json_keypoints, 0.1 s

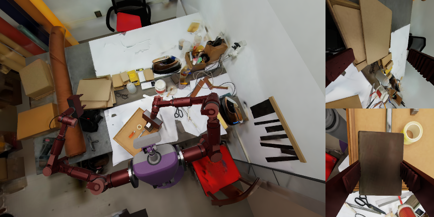R 298 -21 227, -18 25 -95, 81 58 0, 57. L 662 466 267, 62 -17 -76, 73 -23 65, 92. Camera 139 -80 1417, 22 -7 -97, -29 -96 0
{"right": {"points": [319.3, -51.0, 341.4, 266.7, -43.6, 227.1, 329.4, 1.3, 227.2]}, "left": {"points": [587.0, 486.3, 358.7, 702.6, 453.3, 303.3, 621.3, 479.4, 231.0]}}

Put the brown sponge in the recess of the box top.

{"right": {"points": [320.3, -49.2, 340.2, 268.9, -40.4, 226.1, 328.7, 1.9, 225.9]}, "left": {"points": [587.2, 486.6, 358.9, 702.7, 453.3, 303.5, 621.4, 479.6, 231.2]}}
